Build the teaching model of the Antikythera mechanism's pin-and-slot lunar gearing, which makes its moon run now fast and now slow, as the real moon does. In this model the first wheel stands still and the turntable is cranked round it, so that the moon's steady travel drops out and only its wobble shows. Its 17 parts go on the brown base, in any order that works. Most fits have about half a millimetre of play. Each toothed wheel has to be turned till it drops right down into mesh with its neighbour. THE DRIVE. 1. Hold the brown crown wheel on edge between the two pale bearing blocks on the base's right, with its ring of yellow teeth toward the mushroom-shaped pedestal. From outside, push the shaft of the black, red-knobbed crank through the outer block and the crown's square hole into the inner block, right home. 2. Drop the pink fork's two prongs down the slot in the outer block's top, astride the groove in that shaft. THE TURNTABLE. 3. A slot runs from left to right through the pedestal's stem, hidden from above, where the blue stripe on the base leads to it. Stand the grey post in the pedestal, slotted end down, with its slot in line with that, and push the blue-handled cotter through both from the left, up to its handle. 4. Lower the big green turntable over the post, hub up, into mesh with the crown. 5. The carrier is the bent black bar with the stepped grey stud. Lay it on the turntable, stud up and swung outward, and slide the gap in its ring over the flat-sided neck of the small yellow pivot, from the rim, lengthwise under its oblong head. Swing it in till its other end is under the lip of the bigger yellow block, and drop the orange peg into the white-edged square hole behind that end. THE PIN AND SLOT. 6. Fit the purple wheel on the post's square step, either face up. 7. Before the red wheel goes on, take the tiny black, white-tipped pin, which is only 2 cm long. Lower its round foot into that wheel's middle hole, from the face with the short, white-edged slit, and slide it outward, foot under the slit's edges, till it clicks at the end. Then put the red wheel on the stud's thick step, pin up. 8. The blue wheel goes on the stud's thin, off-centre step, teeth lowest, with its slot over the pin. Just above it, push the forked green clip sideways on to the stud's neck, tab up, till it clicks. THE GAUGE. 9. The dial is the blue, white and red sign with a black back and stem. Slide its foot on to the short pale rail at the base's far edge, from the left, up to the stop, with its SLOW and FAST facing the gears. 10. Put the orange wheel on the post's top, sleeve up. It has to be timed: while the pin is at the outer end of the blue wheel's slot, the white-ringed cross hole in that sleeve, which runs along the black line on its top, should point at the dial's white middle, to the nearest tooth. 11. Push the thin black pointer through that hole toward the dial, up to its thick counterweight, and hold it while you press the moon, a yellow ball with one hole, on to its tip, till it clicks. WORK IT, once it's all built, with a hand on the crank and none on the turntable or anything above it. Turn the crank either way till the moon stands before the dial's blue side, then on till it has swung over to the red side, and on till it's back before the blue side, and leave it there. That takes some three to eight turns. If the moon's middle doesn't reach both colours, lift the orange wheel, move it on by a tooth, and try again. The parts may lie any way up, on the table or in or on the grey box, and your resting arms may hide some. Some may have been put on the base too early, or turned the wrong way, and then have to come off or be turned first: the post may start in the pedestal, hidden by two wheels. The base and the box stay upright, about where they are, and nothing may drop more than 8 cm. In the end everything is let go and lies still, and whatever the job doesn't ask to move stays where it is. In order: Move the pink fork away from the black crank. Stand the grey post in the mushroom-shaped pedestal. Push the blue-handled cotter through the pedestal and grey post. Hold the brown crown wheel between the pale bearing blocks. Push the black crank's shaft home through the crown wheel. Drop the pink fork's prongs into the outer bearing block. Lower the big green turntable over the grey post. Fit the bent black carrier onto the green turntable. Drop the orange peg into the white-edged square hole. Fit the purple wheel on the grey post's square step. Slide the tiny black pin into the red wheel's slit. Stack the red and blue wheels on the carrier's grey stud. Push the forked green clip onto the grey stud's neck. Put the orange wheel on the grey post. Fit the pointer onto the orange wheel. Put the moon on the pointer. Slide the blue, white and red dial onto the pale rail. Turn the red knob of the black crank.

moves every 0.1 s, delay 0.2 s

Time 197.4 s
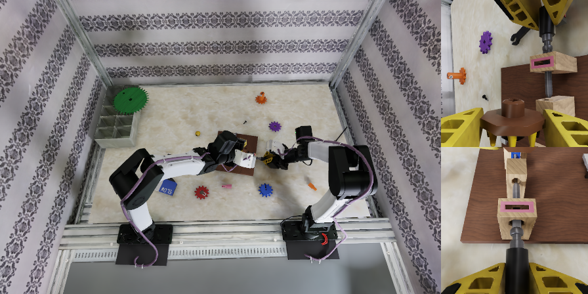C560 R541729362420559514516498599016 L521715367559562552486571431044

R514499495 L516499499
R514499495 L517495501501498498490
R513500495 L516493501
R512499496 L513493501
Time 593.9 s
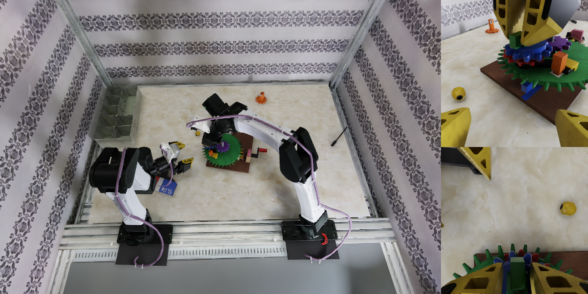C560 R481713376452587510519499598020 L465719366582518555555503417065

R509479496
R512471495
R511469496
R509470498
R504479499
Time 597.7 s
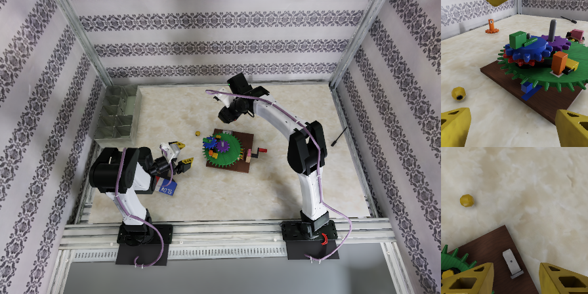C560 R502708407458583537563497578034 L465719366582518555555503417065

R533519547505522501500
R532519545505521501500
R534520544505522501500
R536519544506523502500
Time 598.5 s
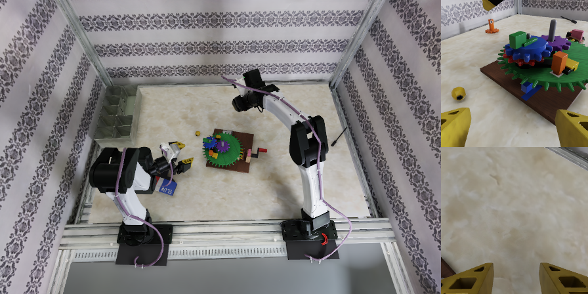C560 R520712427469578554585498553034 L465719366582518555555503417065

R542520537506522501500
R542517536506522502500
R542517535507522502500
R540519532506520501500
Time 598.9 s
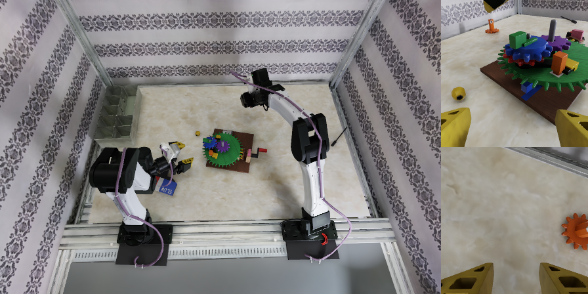C560 R532716436477576561593500536034 L465719366582518555555503417065

R535518527505518501500
R530516523505515500500
R526514521504514500500
R523514519504512500500
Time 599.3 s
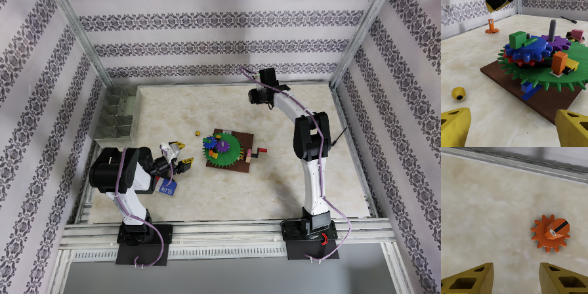C560 R540718442483574565597501525034 L465719366582518555555503417065

R522514517504511499500
R521515516503510499500
R521515515503510499500
R521517514503510499500
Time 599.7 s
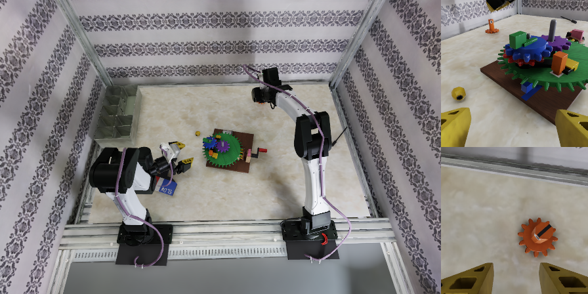C560 R542718444485573566598502521034 L465719366582518555555503417065

R521516514503510498500
R518516513503509498500
R515517511502508498500
R514517510502507498500
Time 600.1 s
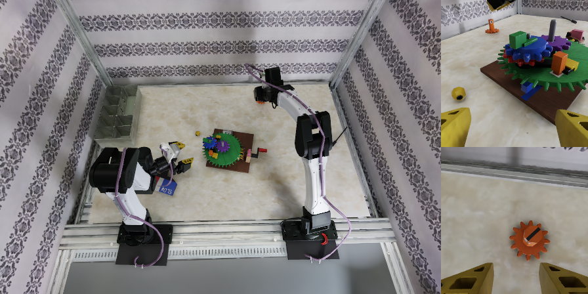C560 R545718445486572568598502518034 L465719366582518555555503417065

R513516509502507498500
R513515509502507498500
R513516509501507498500
R512515507501506498500
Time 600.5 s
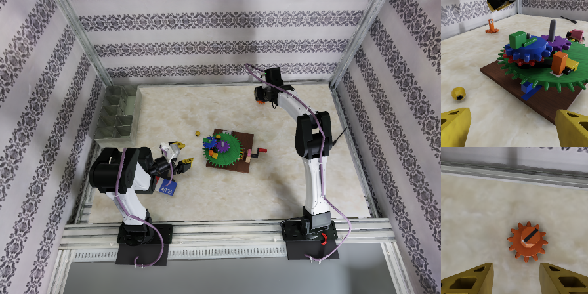C560 R545718446487572568599502517034 L465719366582518555555503417065

R508510504500504499500
R504502502
hold
hold
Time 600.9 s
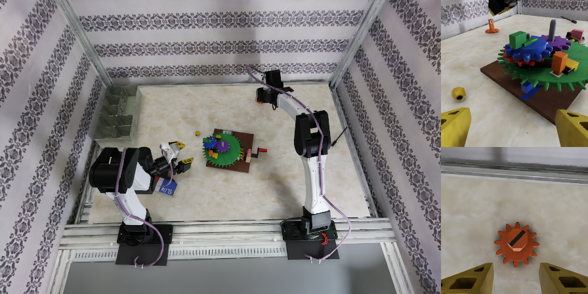C560 R549722448492572569599501511034 L465719366582518555555503417065

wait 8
R498509506500500499500
R498517514
R498523519
R498523522501499499500
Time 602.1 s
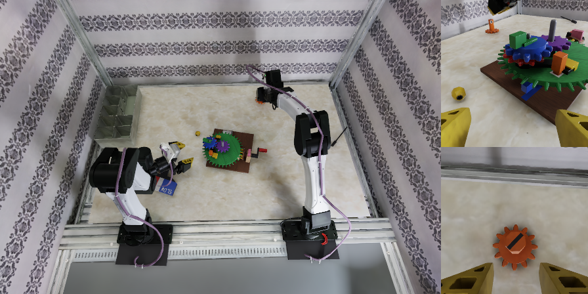C560 R549724449492572569599500511034 L465719366582518555555503417065

R499515518
R499505517503499500500
R500497514504499500500
R500494511504499500500
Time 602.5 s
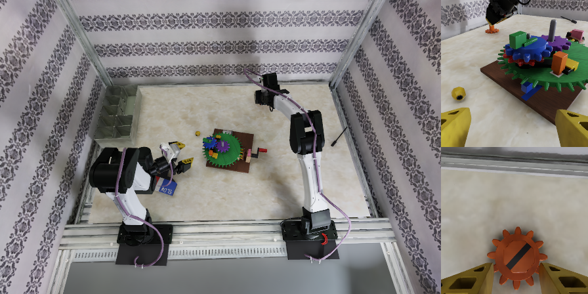C560 R548732452492573568599500511034 L465719366582518555555503417065

R501495509503499500482
R501496508503499500482
R501496508503499500491
R501496508
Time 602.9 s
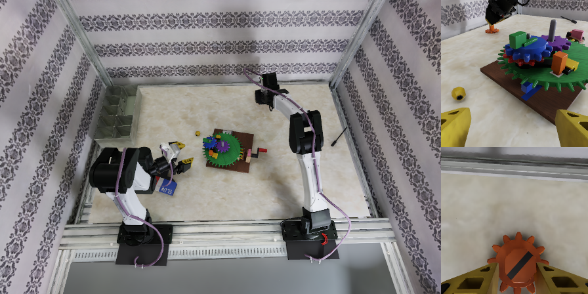C560 R548732453492573568599500511020 L465719366582518555555503417065

R500496508
R499496506
R498497503
R498498501
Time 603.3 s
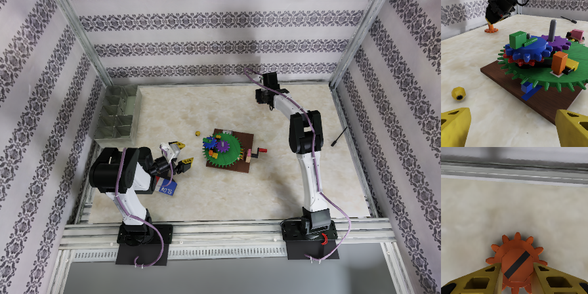C560 R548732455492571570599500511020 L465719366582518555555503417065

R498499500500500500490
R499499500500500500490
R499500500500500500490
hold
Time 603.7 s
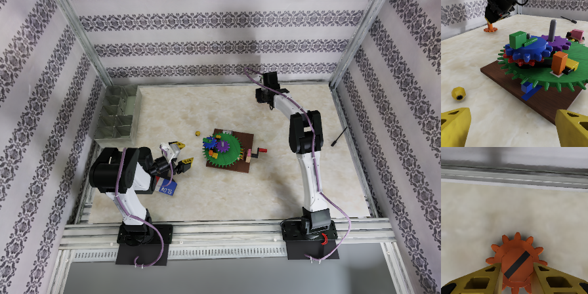C560 R548731455492571570599500511020 L465719366582518555555503417065

hold
R499496498
R498491498
R495483493
R492475489498500500490
R492469487
R494462487500500500490
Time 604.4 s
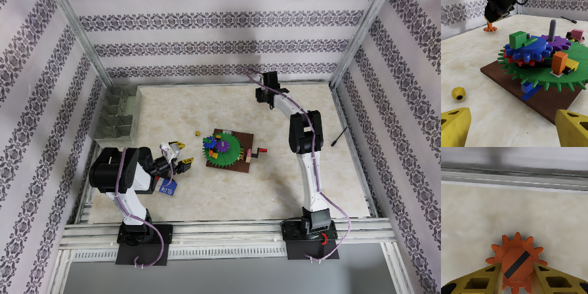C560 R548731455492571570599500511020 L465719366582518555555503417065

R493460490
R493460492503500501490
R494464493
R495470492
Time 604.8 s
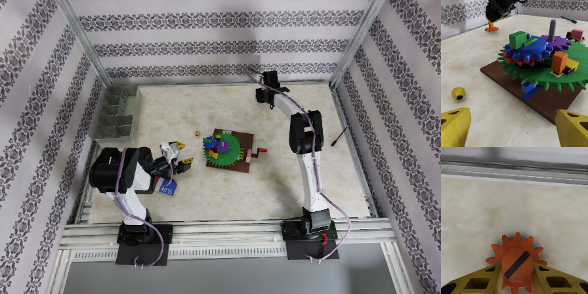C560 R548729454492572569599499512020 L465719366582518555555503417065

R495473492
R494473492
R495474494
R497479496
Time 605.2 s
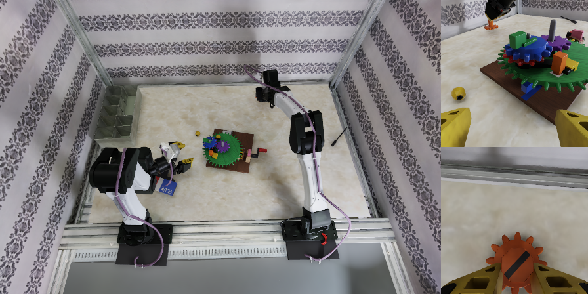C560 R547727453492572569599500512020 L465719366582518555555503417065

R500492497
R503505497
R504512497497501499490
R504511498
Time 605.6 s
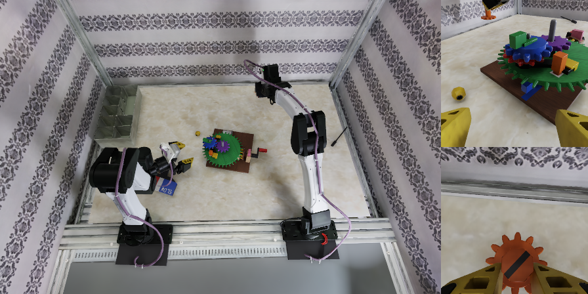C560 R545718453491570571599501512020 L465719366582518555555503417065

R503507500
R502506501
R502505501
R502505501
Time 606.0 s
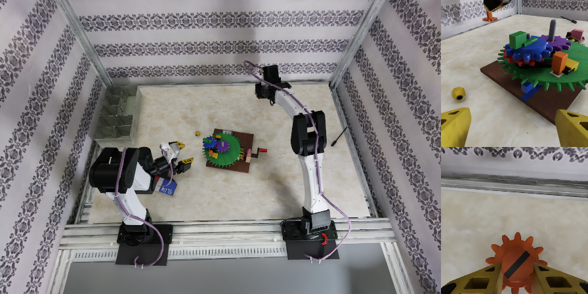C560 R546720452491571570599500512020 L465719366582518555555503417065

R501505501
R501505501
R501505501
R501505501
R500505501
R499505500
R499505501
R500505501
R500504501
R500504501
R499502501
hold
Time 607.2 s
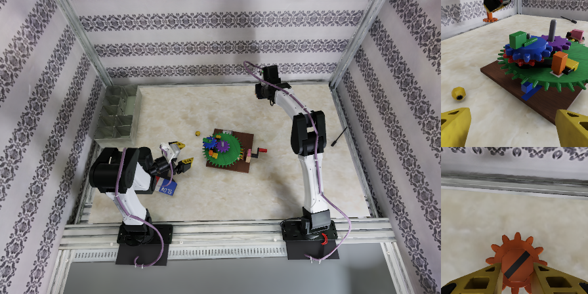C560 R546721452492572569599500512020 L465719366582518555555503417065

R500498501
R500498501
R500498501
R499498501
R499498501
R500498501
R500498501
R500498501
R488491493
R478484485501499500490
R479484485
R471474479502498501490
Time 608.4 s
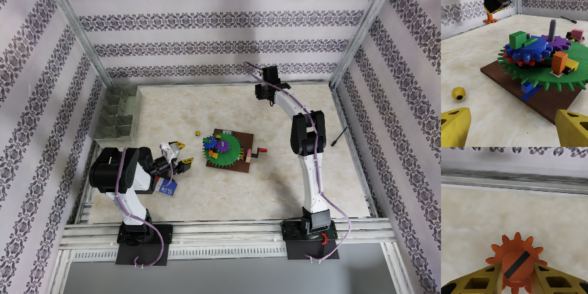C560 R545722451492572569599499512020 L465719366582518555555503417065

R470459477504497502490
R469449475505497502490
R476448481505498503490
R476451478504498502490
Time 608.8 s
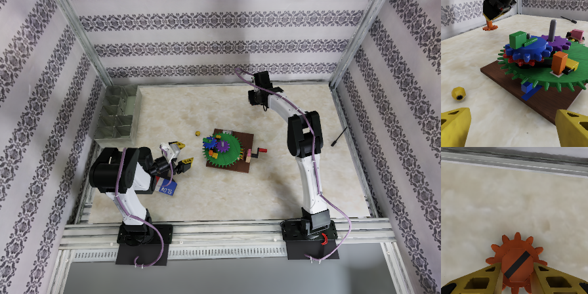C560 R536723444490574566599499516020 L465719366582518555555503417065

R477458471502499501490
R475463464500498501490
R480467468
R480466467500498501490
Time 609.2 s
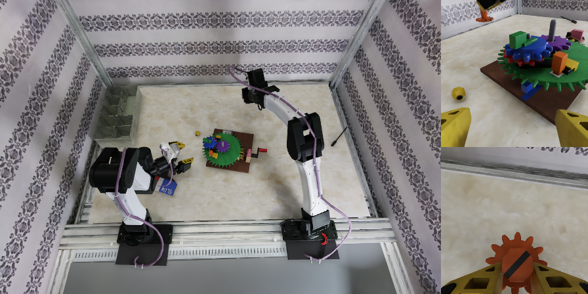C560 R526714438486572568598500521020 L465719366582518555555503417065

R482466465500498501490
R481465460500498500490
R484468466
R484468464500498501490
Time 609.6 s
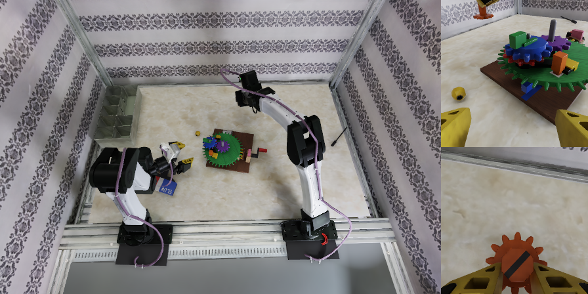C560 R520710431484572567597500524020 L465719366582518555555503417065

R486470462500498501490
R485471456499498500490
R488473463
R487473461500498501490
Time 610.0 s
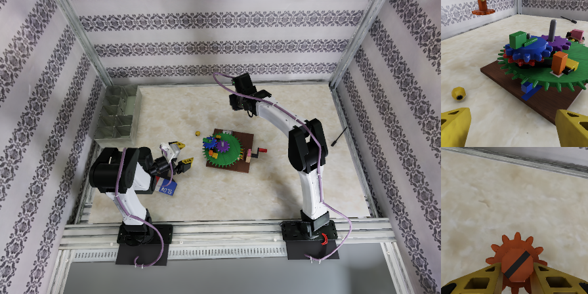C560 R513706422481572566596500528020 L465719366582518555555503417065

R490476458500498501490
R489477453500498500490
R492477462
R492477461501498501490
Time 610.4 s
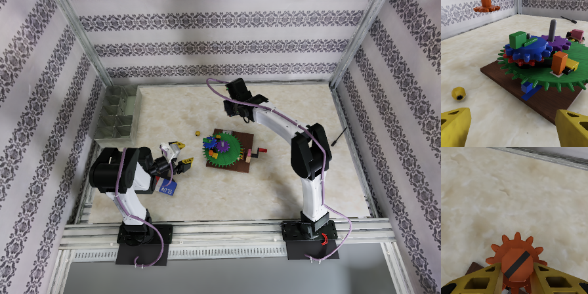C560 R507703411478573565595500532020 L465719366582518555555503417065

R495481459501498501490
R495483452501497501490
R494481462501498502490
R495480463502498502490
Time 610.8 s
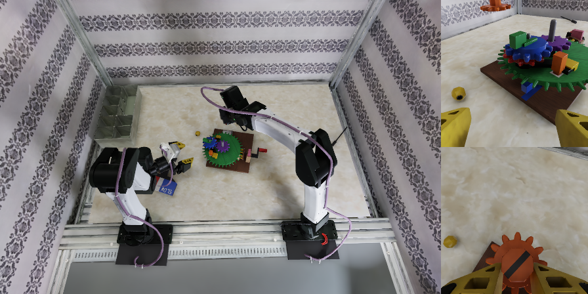C560 R503701399475573563593499537020 L465719366582518555555503417065

R497482461502498502490
R499486455502498501490
R498484463502498502490
R500483469503498503490
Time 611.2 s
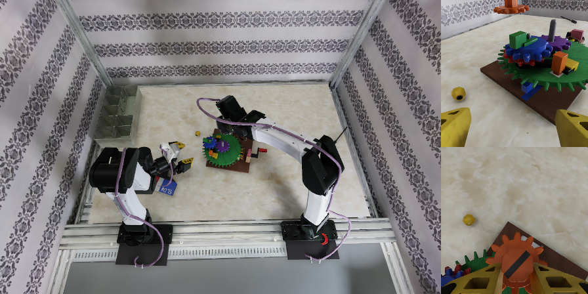C560 R499701386472574561590499543020 L465719366582518555555503417065

R503485474503499503490
R505487475502500502490
R502486477502499503490
R502485481503500503490
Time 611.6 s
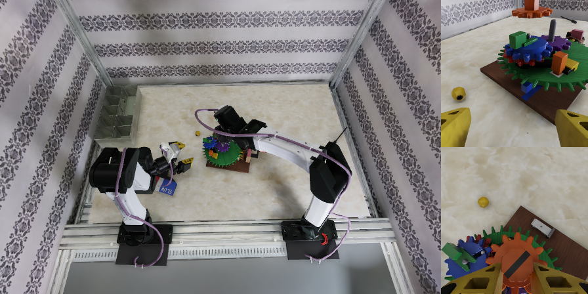C560 R498701378470574560589499546020 L465719366582518555555503417065

R504486484503500503490
R504488488503501503490
R504490490502501503490
R504492490502501503490
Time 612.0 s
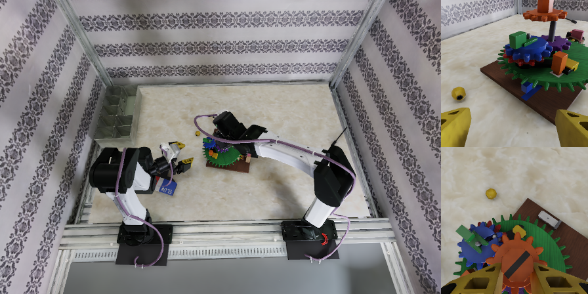C560 R498701375469574560588499547020 L465719366582518555555503417065

R504492490502500503490
R504493489502500502490
R504494489
R504494490
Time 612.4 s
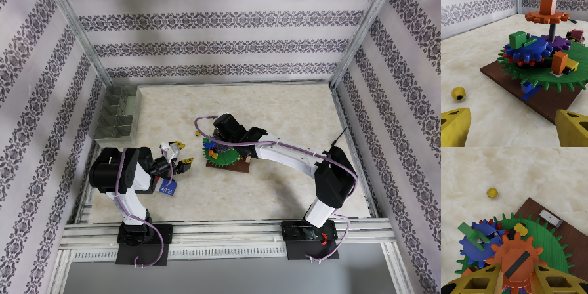C560 R498701374468573561588500547020 L465719366582518555555503417065

R504494490
R504494490
R504494490
R504494490
